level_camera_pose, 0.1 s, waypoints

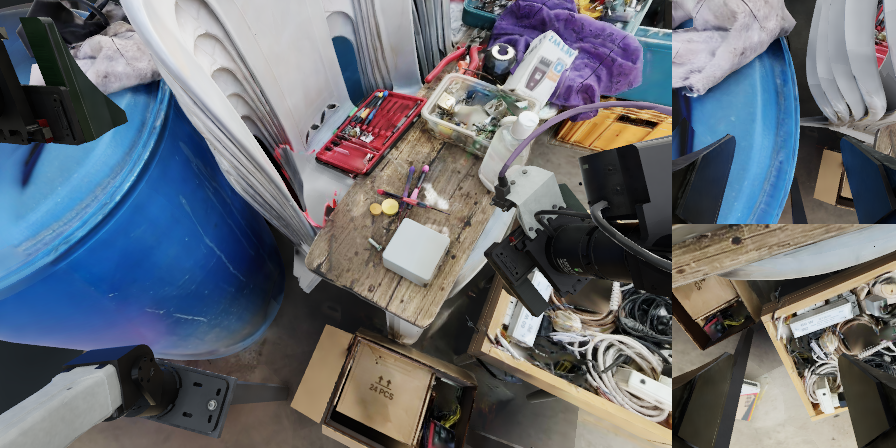R 226 487 161, -24 88 41, 77 -8 64, 86. L -313 253 282, 16 57 80, 98 0 -19, 87. Camera 558, -9 89 44, 99 10 0
R556622290476588541577492564086 L422563321516557580598500481087

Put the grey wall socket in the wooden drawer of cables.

R543617293473589538573493568087
